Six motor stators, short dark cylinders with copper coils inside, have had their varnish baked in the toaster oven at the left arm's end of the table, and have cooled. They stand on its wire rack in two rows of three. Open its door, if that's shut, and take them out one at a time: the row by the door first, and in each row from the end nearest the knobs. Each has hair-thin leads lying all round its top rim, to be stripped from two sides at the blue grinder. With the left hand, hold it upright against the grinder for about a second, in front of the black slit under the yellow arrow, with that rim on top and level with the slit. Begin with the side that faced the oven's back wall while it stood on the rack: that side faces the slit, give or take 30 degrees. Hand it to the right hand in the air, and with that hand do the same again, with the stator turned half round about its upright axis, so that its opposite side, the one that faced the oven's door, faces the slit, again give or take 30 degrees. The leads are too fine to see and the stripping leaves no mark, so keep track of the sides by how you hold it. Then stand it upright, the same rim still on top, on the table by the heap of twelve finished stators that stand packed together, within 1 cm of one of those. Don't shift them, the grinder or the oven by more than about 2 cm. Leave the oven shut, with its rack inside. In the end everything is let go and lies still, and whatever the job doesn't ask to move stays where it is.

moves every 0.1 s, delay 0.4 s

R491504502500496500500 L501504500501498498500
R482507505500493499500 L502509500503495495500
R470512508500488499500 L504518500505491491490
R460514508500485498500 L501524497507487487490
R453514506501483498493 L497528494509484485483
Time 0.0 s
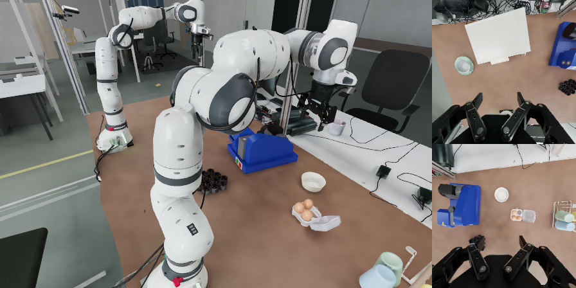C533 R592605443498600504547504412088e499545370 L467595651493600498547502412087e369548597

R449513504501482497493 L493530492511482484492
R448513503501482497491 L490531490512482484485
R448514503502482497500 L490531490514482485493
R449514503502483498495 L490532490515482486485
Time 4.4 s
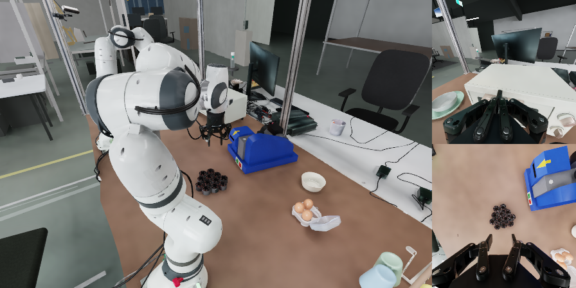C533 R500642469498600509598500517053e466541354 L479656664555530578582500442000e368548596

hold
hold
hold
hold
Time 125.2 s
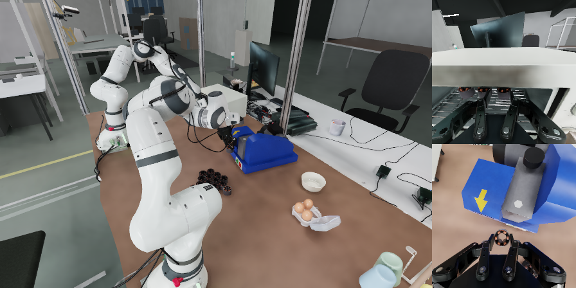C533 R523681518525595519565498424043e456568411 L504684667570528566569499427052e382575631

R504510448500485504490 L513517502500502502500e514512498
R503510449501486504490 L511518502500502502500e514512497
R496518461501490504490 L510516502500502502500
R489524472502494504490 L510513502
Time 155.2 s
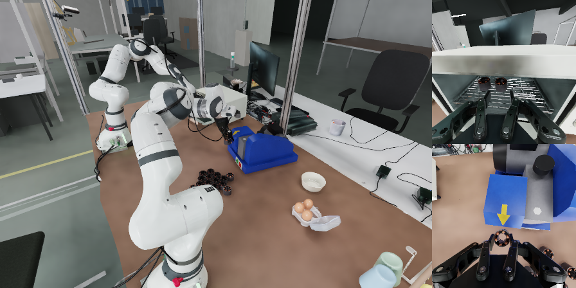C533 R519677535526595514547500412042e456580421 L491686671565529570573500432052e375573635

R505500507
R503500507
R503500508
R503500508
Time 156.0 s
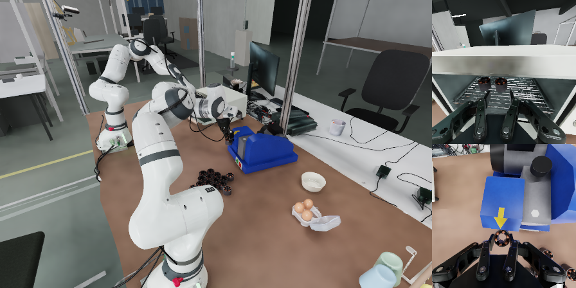C533 R521677535526596514546500411042e458580421 L491686671565529570573500432052e375573635

R505501503
R505501503
R505501503
R505501503
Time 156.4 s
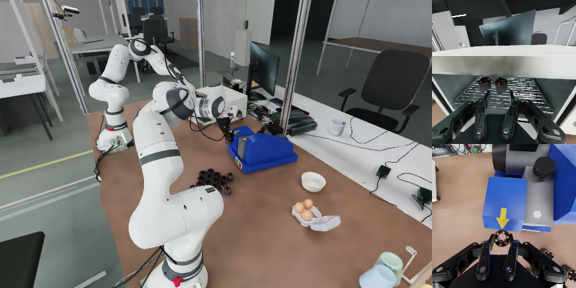C533 R521677536525596514547501412042e458580421 L491686672565529570573500432052e375573635

R505501503
R498501496 L505501505500499500500
R491501489 L510502510500497500500
R483502478500498499490 L514503515500497501500
R475504467500497499490 L517505517500496501500
R474507455499492500490 L518507517499497501500e515512500
R475509446499488501490 L517509515498497501500e517511498
R481511440499483502490 L517510513498498502500
R486513437499480502490 L517509511498499502500
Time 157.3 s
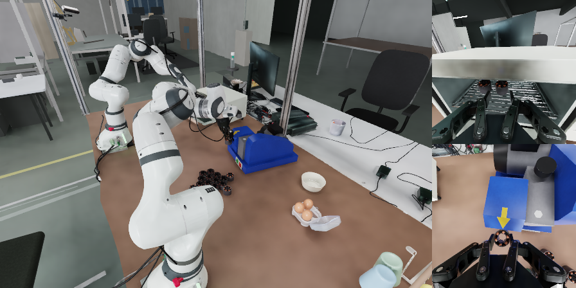C533 R520678536526595515549500413042e457579421 L493685674564528571574500433052e375574635

R488515436498479503490 L516508510498499502500
R486517437498478504490 L514509509498499502500
R484517441499478504490 L511511506498499502500e515505493
R483516445499479504490 L509513503497499502500e516504492
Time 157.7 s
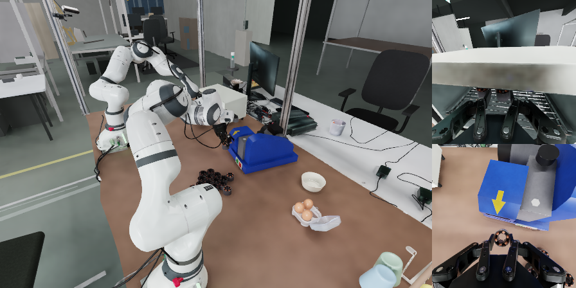C533 R516681527527595519560499420042e454573415 L496685679563527573575500434052e377577637

R482520453500485504490 L507514502498499502500
R481522462500491505490 L505513501497499501500
R482517472501496504490 L505510500497499500500
R483516477501499504490 L504507500497499500500
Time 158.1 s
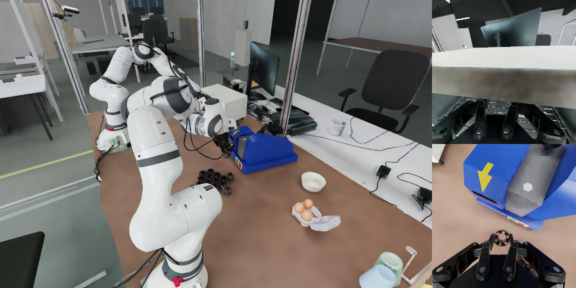C533 R517688513523595522576497435042e457566410 L499686682563527573575501434052e379579637

R484514480501500504490 L505505500497499500500
R485512481501501504490 L505504500497499500500e511497490
R487511482501501503490 L505504500497499500500e511497489
R488510483501501503490 L504502500
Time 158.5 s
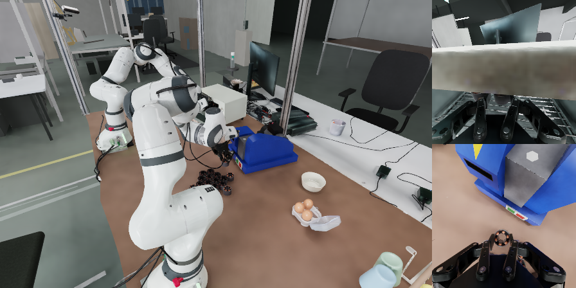C533 R515694505520595523583497444042e461562408 L499689682563528573575502434052e381580636

R489510483501501503490 L503499499
R490507485 L500499498
R491507485 L497499499
R492507485 L496498500
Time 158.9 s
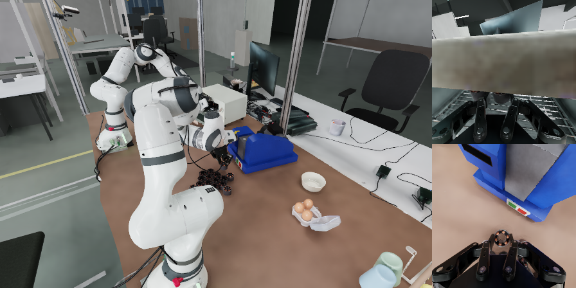C533 R513698503519595524583497444042e462563408 L500690682562529573576502435052e382580636

R491508484 L496498500
R491508484 L496498500
R492506486 L497498499
R493504487 L497499498
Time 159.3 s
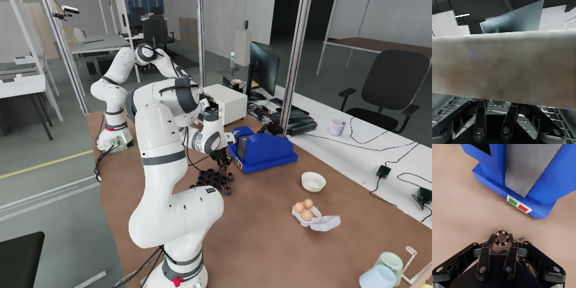C533 R512700501518595524583498444042e462563408 L501690682562530573576500435052e384580634

R494502489 L498499498
R495502489 L498499498
R494502489 L498498499
R494502489 L499498500
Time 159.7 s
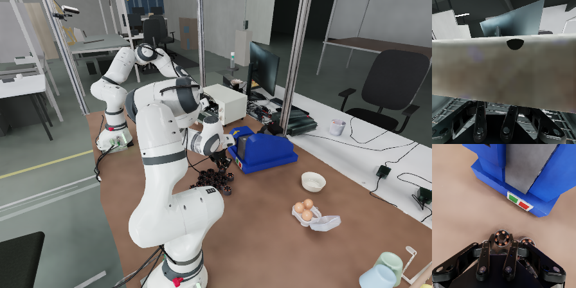C533 R511702500518595524583499445042e462563409 L501690682562530573576500435052e384580634

R494501490
R495499492
R496497495
R496495498
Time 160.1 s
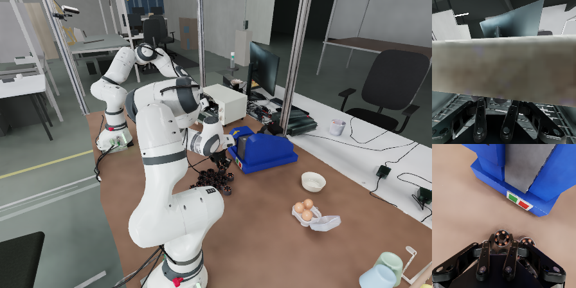C533 R511703500517595524583499444042e462563409 L500690682562530572576500435052e384579634

R496495499
R497496499
R498498499
hold
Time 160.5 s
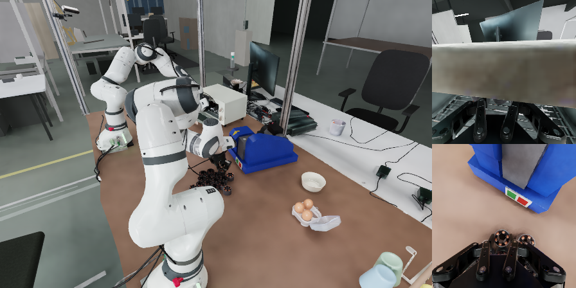C533 R510704498517596524582499443042e462563408 L500690682562530572576500435052e384579634

hold
R502501501
R502501501
R502501501
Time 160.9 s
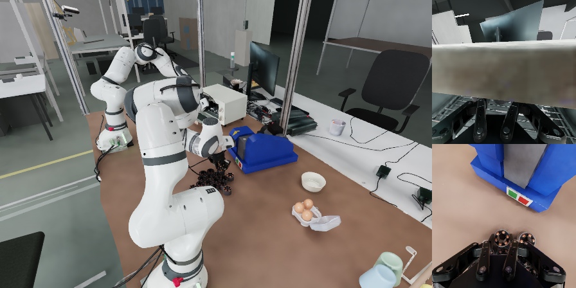C533 R509702497516596525583501444042e463562407 L500689682562530573576501435052e384579634

R501501501
hold
hold
R501502501
R501502501
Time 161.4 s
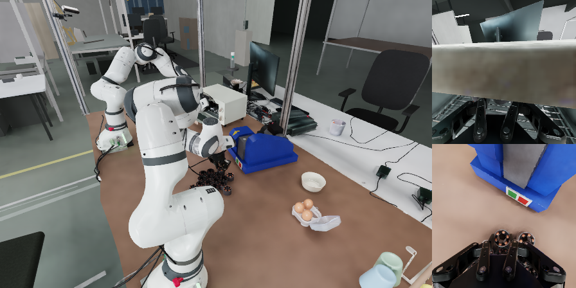C533 R509702497516596524583500443042e463561407 L500689682562529573576500435052e384579634

R501502501
R501501501
R500503500 L500502500500500500460
R499506499 L500502500500500500460
R499508499 L500502500500500500460
R499510499 L500502501500500500460
R499509500 L500502501500500500460
R500507501 L500502501500500500460
R500505501501500499514
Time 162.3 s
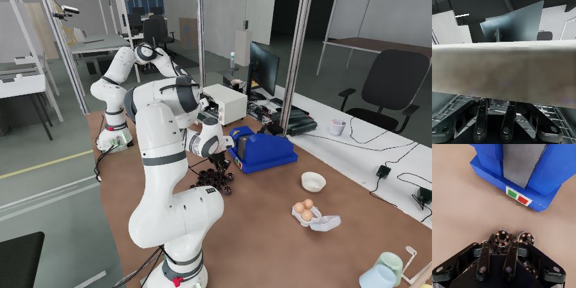C533 R509702497516596524583500444042e462562407 L500689682562530573576500435043e384579634

R500504502501500500511
R500503502501500500511 L500495501
R501503502501500500506 L500489501
R502497501 L492487492
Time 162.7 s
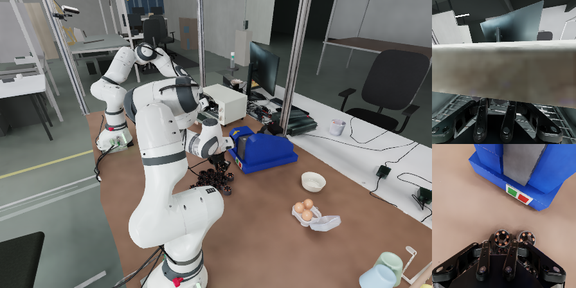C533 R509704496516596524583500444042e462562408 L500689682562529573576500435043e384579634

R503490501 L485484482
R502480501 L477483471
R502471500 L469482462
R499461498 L464481458
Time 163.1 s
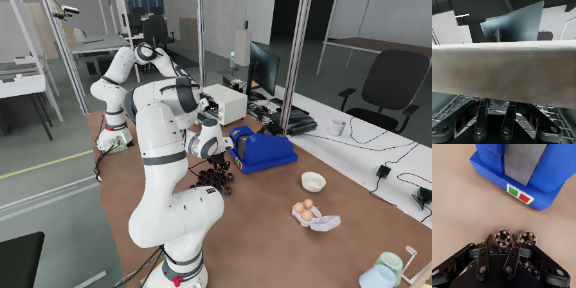C533 R508704497516596524583500444053e462562408 L500689682562529573576500435043e383579634

R495454496 L462480458
R494454494499497502500 L462479459
R494457491498494502500 L463478460
R496456489498489502500 L469477459
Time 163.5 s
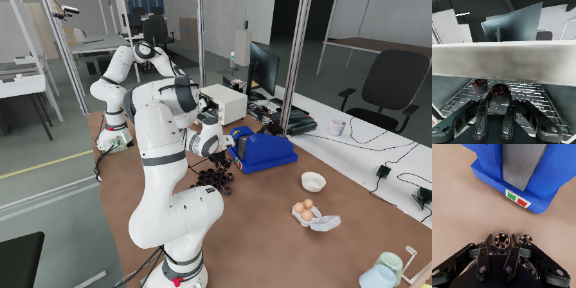C533 R510700498518595525583499444053e462561406 L495689675562531573576500435043e382576632

R498454489498485502500 L474477457502501499490
R498454489499480502500 L484478455503502499490
R498455489499475502500 L491479453503503498490e496482479
R498466489499473502500 L500480453503503498490e500487482
